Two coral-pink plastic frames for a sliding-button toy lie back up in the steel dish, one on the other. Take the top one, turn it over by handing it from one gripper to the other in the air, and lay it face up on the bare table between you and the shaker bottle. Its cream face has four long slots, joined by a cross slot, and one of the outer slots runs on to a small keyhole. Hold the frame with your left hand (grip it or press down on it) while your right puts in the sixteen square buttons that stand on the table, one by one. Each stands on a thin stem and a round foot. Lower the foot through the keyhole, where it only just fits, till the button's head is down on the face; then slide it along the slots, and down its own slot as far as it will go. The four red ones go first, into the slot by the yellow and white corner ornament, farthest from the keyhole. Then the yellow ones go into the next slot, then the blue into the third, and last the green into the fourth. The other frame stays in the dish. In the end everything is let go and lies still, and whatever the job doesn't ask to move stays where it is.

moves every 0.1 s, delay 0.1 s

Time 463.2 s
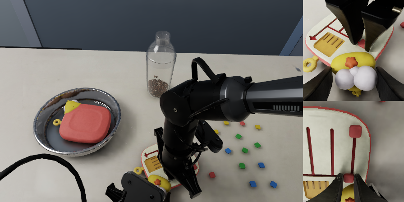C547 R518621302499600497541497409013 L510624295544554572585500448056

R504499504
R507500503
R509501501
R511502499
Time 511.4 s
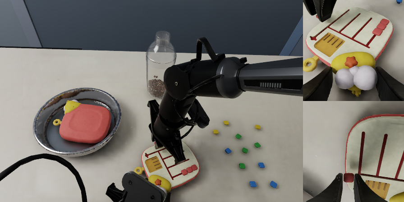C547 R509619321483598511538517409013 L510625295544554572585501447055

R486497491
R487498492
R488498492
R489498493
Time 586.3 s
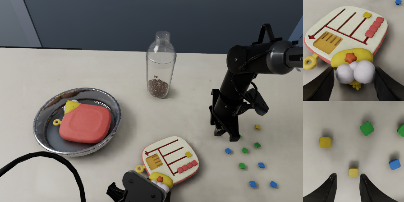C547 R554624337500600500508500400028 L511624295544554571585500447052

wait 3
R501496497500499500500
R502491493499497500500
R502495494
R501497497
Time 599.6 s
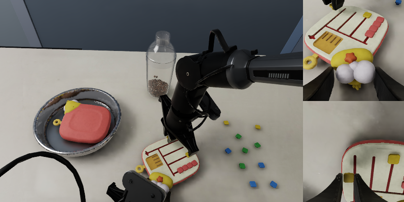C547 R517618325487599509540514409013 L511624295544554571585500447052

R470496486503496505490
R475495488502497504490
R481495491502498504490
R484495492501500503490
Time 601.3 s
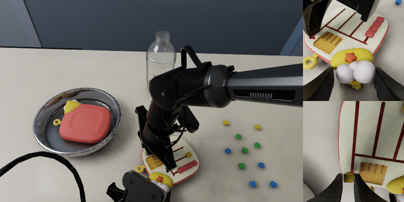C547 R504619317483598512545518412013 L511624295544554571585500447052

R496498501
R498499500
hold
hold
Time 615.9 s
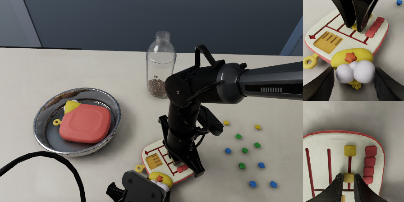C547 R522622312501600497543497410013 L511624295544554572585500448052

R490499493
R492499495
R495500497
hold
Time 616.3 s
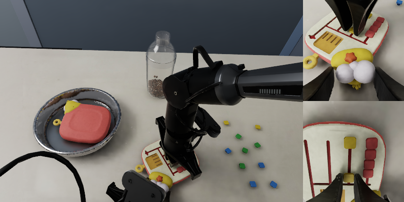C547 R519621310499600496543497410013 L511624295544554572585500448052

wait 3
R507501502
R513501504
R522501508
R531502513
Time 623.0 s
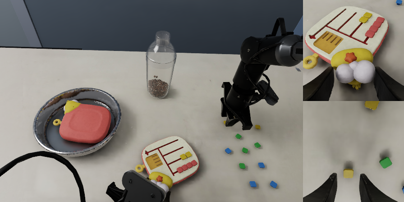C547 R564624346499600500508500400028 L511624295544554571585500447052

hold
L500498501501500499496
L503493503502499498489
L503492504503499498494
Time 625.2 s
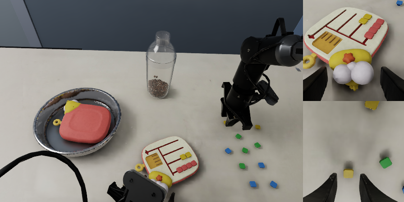C547 R564624346499600500508500400028 L511624296544554572586499448069

L500502504
L499501503501499500493
L499501502501499500493
L499501502501499500460
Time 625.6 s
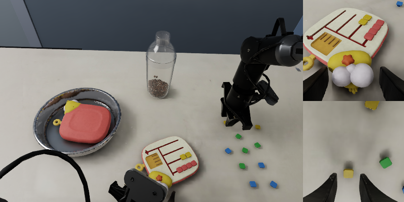C547 R564624346499600500508500400028 L512625296544554572586499448063

L499501502501499500460
L499500501500500500460
L499500501500500500460
L499501501500500500460
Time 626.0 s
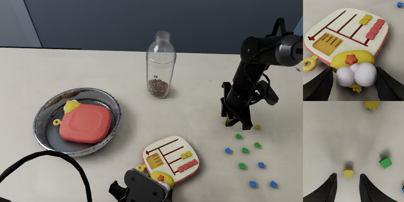C547 R564624346499600500508500400028 L512625297544553572586499449054

L499500501
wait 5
R500504501
R500508501
R500507501
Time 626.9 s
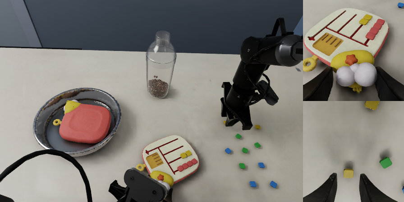C547 R564624346499600500508500400028 L512625297544553572586499449054

R500506500
R500503500500500500472
R500502499500500500472
R500502499500500500486
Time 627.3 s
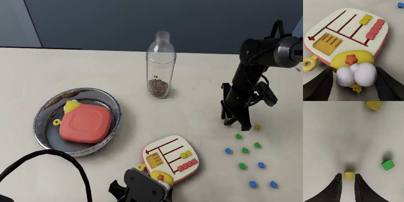C547 R564625346499600500508500400007 L512625297544553572586499449054

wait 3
R494493498500499500500
R489484497500498500500
R475483496502496502500
R462483494503494503500
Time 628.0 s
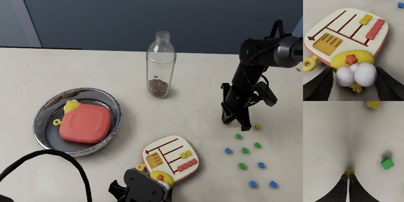C547 R563624346499600500510500400000 L512625297544553572586499449054

R459486495504493504500
R455488493504493504500
R454488492504494505500
R454488492504494505500
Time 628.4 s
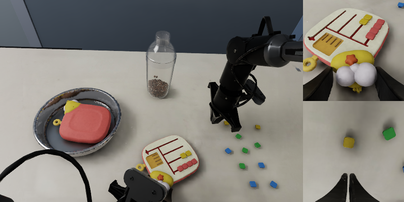C547 R552622343497600502519502402000 L512625297544553572586499449054

R454487490505495505500
R454487488505495505500
R454488487504495505500
R454489485504495506500
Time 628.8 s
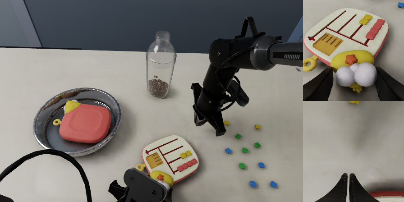C547 R538619339493600505528507404000 L512625297544553572586499449054

R454491483504495506500
R456491483504495506500
R456492481504495505500
R456493479504495505500
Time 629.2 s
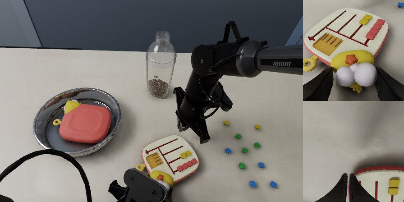C547 R525619333489599507534511407000 L512625297544553572586499449054

R459493479504495505500
R461494479504495506500
R466494480503496505500
R470494482503497505500
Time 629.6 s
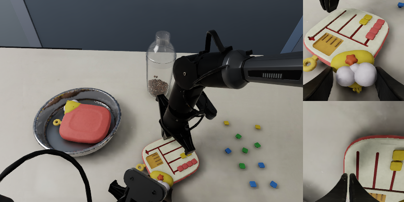C547 R514619325485598510541515410000 L512625297544553572586499449054

R474493485502498504500
R480493489502499504500
R482494491502500504500
R484495492501501503500
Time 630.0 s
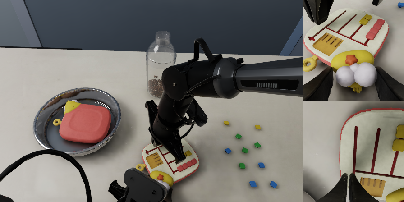C547 R509619322483598511543517411000 L512625297544553572586499449054

R485496493501501503500
R486496493
R487496493
R487497493
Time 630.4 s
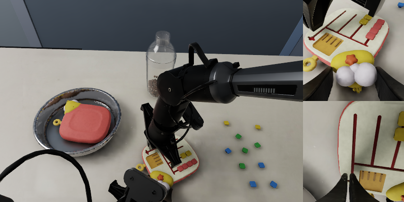C547 R506620319482598511543518412000 L512625297544553572586499449054

R487497493
R490497495
R492497497
R494496498
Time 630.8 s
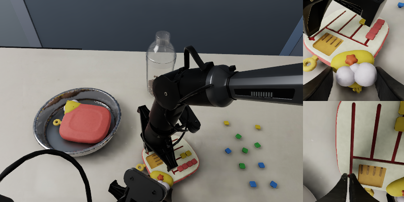C547 R505620318482598512543519412000 L512625297544553572586499449054

R494496498
R494496498
R494496498
R495497499
R496497500
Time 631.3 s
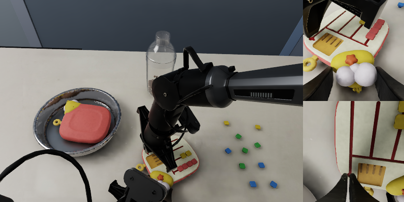C547 R504620317482598511543518411000 L512625297544553572586499449054

R497497501
R498497501
R498497501
R498497502
R499498501
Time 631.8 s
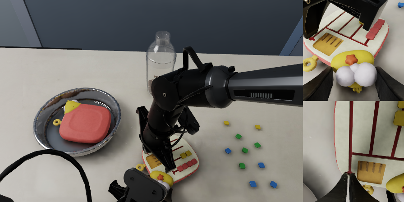C547 R504620317481598511542518411000 L512625297544553572586499449054

hold
hold
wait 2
R509500508499503499514
R519500517498505497508
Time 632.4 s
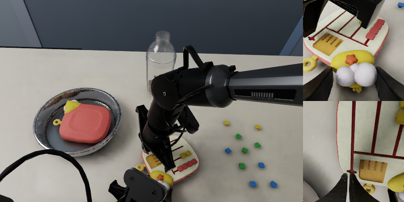C547 R503619318481597512542519411003 L512625297544553572586499449054

R529499524496507496511
R537501527495508495505
R541505525494508494500
R543506523494506494510
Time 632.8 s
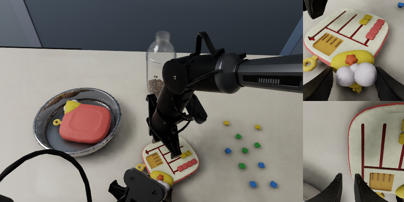C547 R511617327483598512532517407014 L512625297544553572586499449054

R544506522495506493510
R546506521495506493506
R535506514495504494500
R536507512495503495505
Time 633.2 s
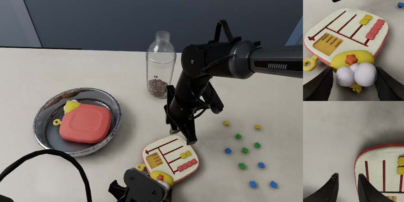C547 R522617334487599510526513404023 L512625297544553572586499449054

R539507512495503495505
R545507515495504494500
R537507511495503495500
R538508509495503495500
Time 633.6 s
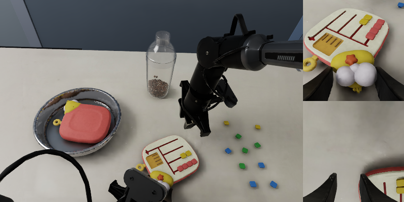C547 R532617339490599508521510403028 L512625297544553572586499449054

R541508508495503495500
R548509510495504495500
R538508506496503496500
R539508505495502496500
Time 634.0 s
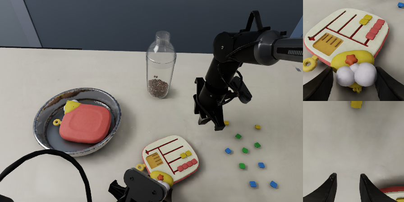C547 R545618344494600506515507401028 L512625297544553572586499449054

R540508503495503496500
R542509503495503495500
R537508501495502496500
R531508500495501496500
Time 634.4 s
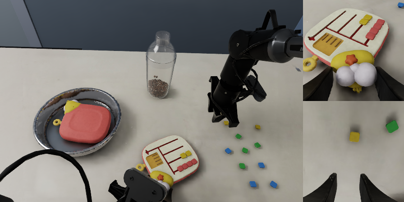C547 R555618346496600505510505401028 L512625297544553572586499449054

R527507498495501497500
R525507497496501497500
R522507497496501497500
R518507497496500497500
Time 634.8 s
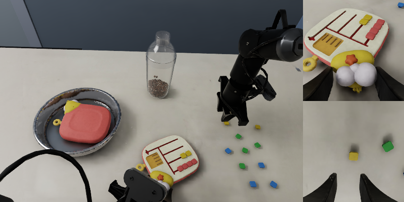C547 R561619347498600504508504400028 L512625297544553572586499449054

R513509496496500498500
R510512496496499498500
R508514495497499498500
R507515496497499498500
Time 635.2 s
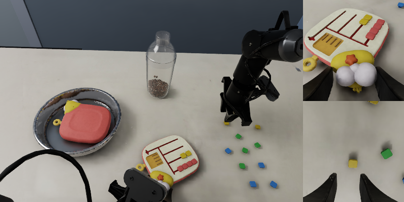C547 R563620347498600502508503400028 L512625297544553572586499449054

R507514496
R506513496497499499500
R506511495497499499500
R507509495497499499500
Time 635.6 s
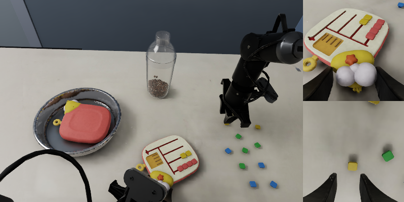C547 R563622347498600502508502400028 L512625297544553572586499449054

R507508495
R506508495497499498500
R506508495497499498500
R505507495
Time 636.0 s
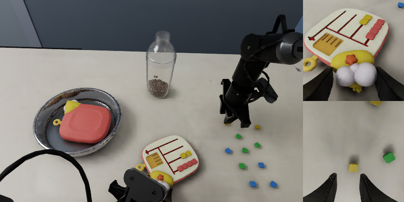C547 R563622347499600502508502400028 L512625297544553572586499449054

R504504496
R503502498
hold
hold
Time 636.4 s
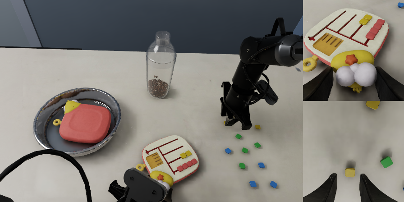C547 R564624346500600500509500400028 L512625297544553572586499449054

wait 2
R500504499
R500508498
R500507499
R500504501
R500501503502501501472
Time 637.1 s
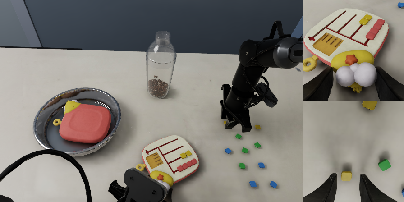C547 R565626345500600499509499400028 L512625297544553572586499449054

R500500503502501501472
R500500503502500501485
R499500502501500500488
R499500501501501500488
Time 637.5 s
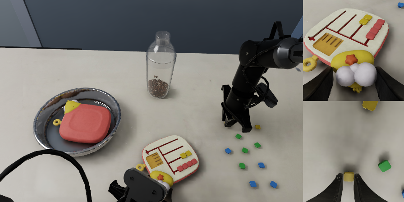C547 R565626345500600499509499400012 L512625297544553572586499449054

R500500501501501500488
R494491500501499501490
R488482499
R474481497502496502490
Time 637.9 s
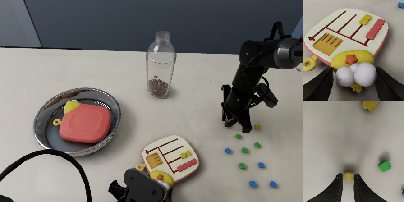C547 R565625346500600500509500400012 L512625297544553572586499449054

R461482496503494503490
R457486494503493504490
R455488491503493504490
R455489490503493504490
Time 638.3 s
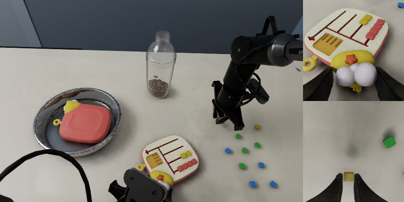C547 R554621344497600502517503401012 L512625297544553572586499449054

R455489490503494504490
R454489488504494504490
R454489485504494505490
R455489485504494504490
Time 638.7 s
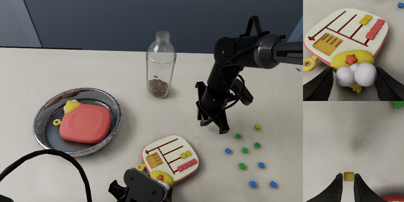C547 R541620340494600506525507403012 L512625297544553572586499449054

R456490483503494504490
R456492481503493504490
R458493480503494504490
R457494478503494505490
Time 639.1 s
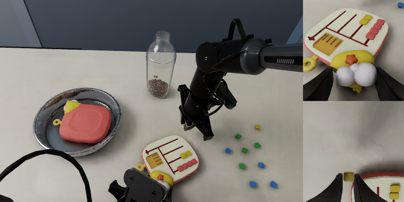C547 R529619335490599508531511406012 L512625297544553572586499449054

R457494477503494505490
R460495477503494504490
R463495477503495504490
R467495478503495504490
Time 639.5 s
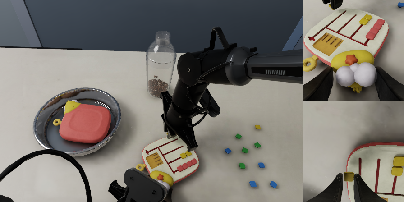C547 R516619327486598510538515409012 L512625297544553572586499449054

R471495480502496503490
R475495483502497503490
R481495487501498503490
R485496489
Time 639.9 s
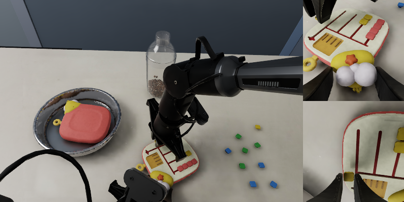C547 R510619323483598512542518411012 L512625297544553572586499449054

R486497490
R487497491
R488497491
R489498491
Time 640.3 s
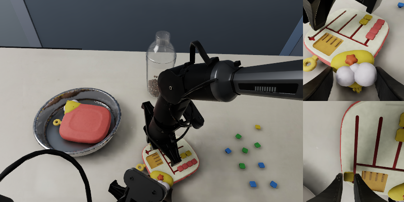C547 R506619320482598512542519411012 L512625297544553572586499449054

R489499490
R489499491
R491499493
R494499495
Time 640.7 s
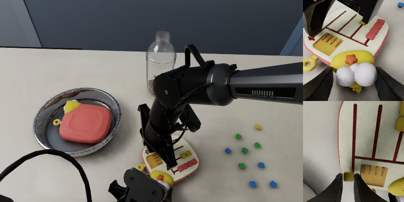C547 R504619319481597512542519411012 L512625297544553572586499449054

R495498496
R496498496
R496499496
R496499496
R497499496
R498499498
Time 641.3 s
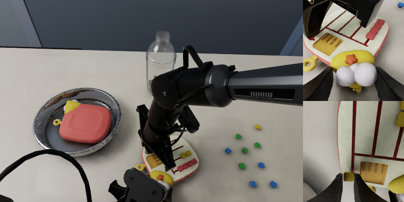C547 R504619318481597512542519411012 L512625297544553572586499449054

R499499499
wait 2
R497500500501499500490
R495500500
R496502500
R498503501
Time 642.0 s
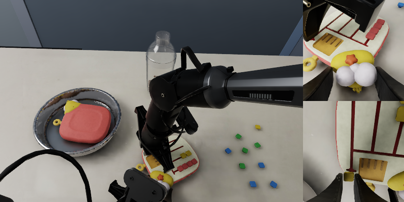C547 R502619317481597512542519411012 L512625297544553572586499449054

R500504501
R501505501
R503505499
R505505497
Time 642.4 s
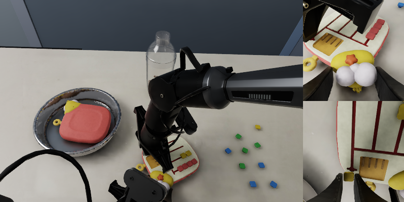C547 R502619317481597512542520411012 L512625297544553572586499449054

R506505496
R506503496
R506503495
R507503495
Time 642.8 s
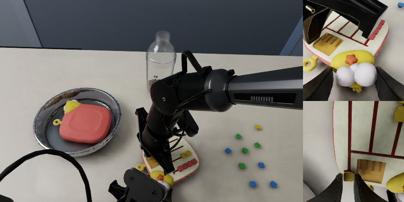C547 R503620316481597513542520411012 L512625297544553572586499449054

R506504496
R505505496
R504506497494498493490
R503506498489498488490
